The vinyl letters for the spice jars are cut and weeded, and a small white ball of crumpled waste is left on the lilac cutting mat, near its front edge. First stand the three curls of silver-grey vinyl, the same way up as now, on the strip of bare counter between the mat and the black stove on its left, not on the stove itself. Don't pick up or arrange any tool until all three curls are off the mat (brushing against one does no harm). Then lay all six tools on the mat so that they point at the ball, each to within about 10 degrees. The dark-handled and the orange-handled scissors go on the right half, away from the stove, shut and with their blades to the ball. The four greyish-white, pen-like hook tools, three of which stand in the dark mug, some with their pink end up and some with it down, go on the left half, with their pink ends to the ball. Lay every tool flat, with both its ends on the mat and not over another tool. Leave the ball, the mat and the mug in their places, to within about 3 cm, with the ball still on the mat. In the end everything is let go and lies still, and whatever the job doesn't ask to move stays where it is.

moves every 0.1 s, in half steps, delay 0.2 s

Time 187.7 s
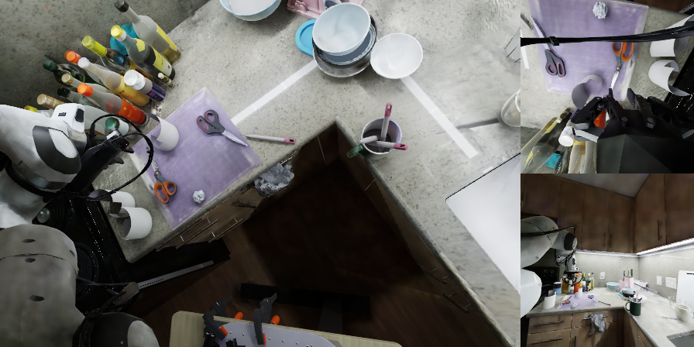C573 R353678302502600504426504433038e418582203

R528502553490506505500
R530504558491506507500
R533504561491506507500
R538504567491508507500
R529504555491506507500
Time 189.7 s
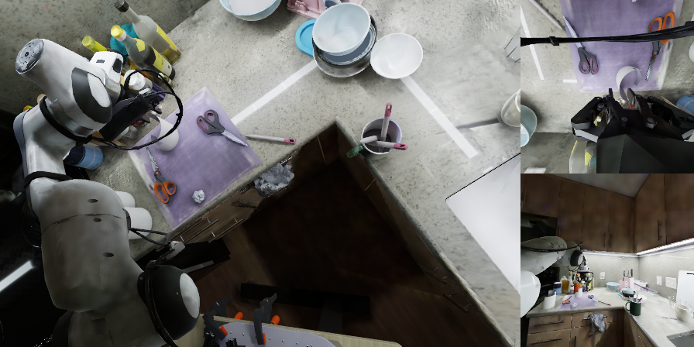C573 R373678328503600502416504446038e419603217

R497502497494496506500
R496502499495496507500
hold
hold
hold
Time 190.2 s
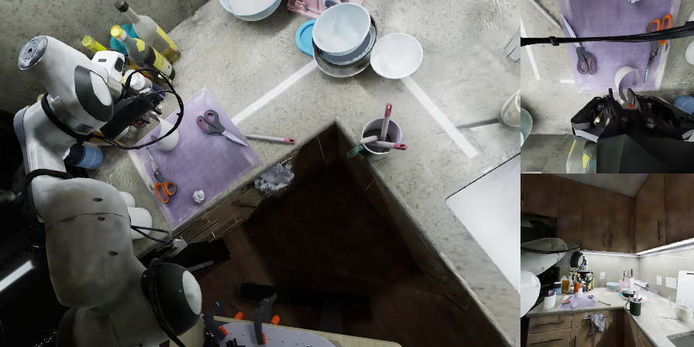C573 R372678328501600500417501444038e419605217

hold
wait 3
R501518498
R499536496500504500500
R499550496
R499554496
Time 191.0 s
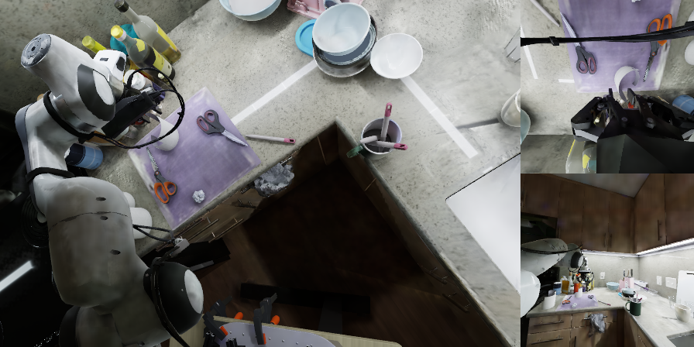C573 R372679328500600499417500444038e419606218

R499550497
R499534497
R498526499503506499500
R498522499503506499500
R498522499503508499500
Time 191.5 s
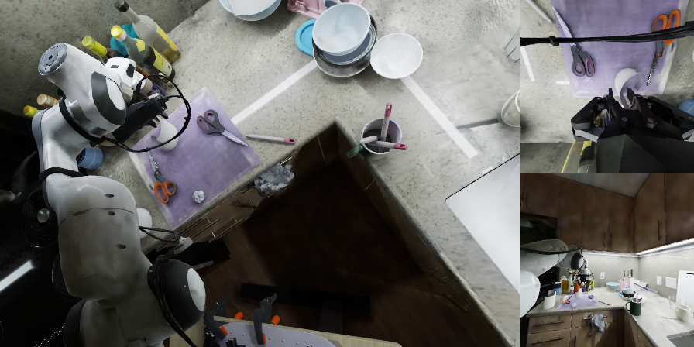C573 R372687327500600498417499444038e420608218

R498524499504508499500
R498526499504506499500
R500526500504506499500
R501520498503506499500
R500512500503506499500
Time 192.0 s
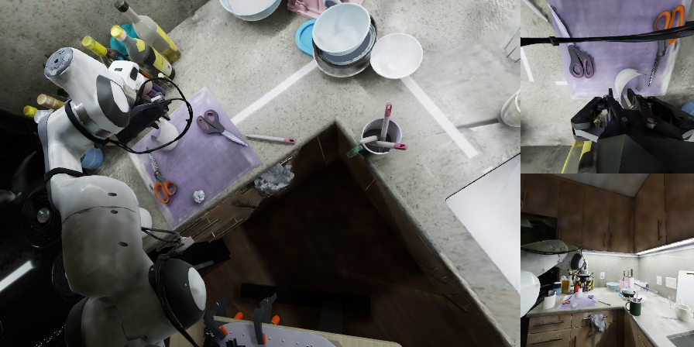C573 R372690327500600498417499445038e420608218

R500508500503506499500
R499506502504506499500
R499504502504506499500
R500504500503506499500
R501504498
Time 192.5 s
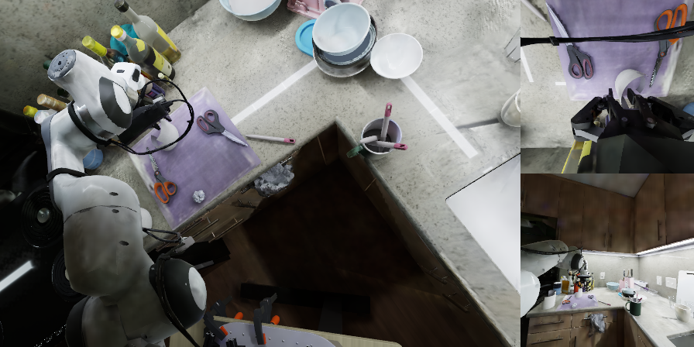C573 R372691327500600499416499445038e420608218

hold
hold
R501496498
R501496496
R501494496
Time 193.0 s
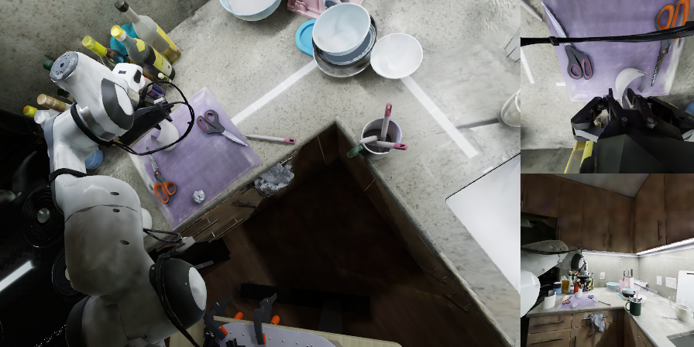C573 R372693327500600499415499447038e420608218

R501494496
R501496498
hold
hold
hold
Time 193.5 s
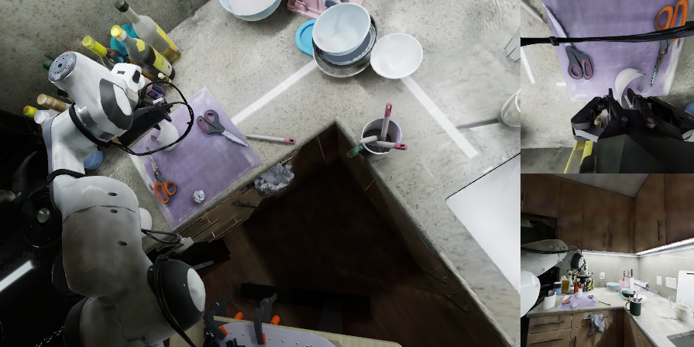C573 R372692327500600499415500447038e420607218

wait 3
R502500501500500500462
R502500501500500500462
R502500501500500500466
R502500501500500500475
R502500501500500500484
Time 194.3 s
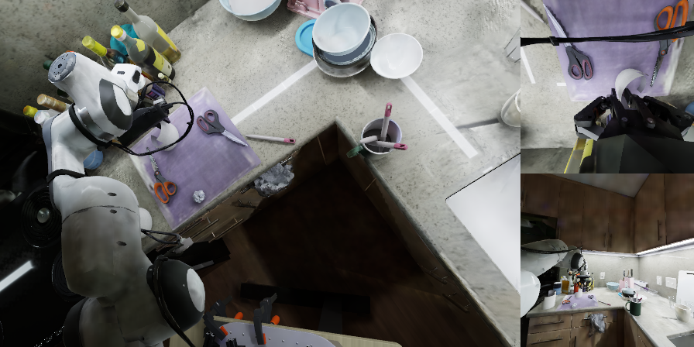C573 R372692327500600499415500447016e420607218

R502500501500500500493
hold
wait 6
R484464490
R469428480
R444432465
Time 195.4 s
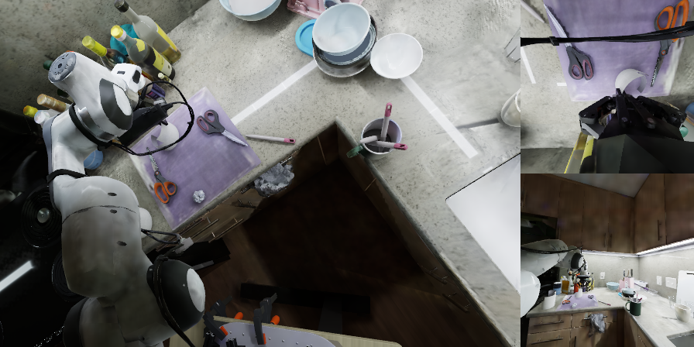C573 R372692327500600500415500447004e419606218

R423446447
R412474437
R432496446
R436504447
R435504449
